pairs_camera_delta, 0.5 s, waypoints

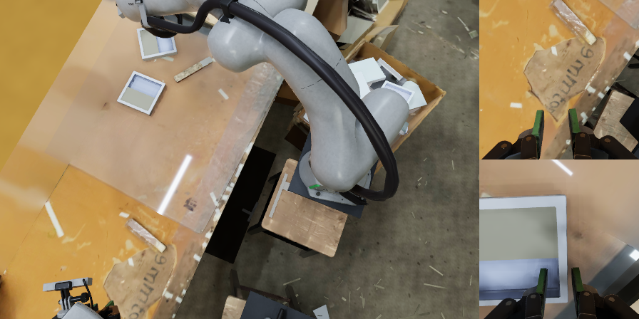R -272 -472 1128, 1 23 97, -23 -95 23, 32. L -307 336 716, -4 4 100, 98 -18 5, 32. Camera 1007, 0 -23 -97

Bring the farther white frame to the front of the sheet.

R: position x=-4 y=-2 z=+2 rotation rx=+0.0 ry=-0.4 rz=-0.1 grip=+1 | L: rotation rx=+0.1 ry=+0.0 rz=+0.1 grip=-1
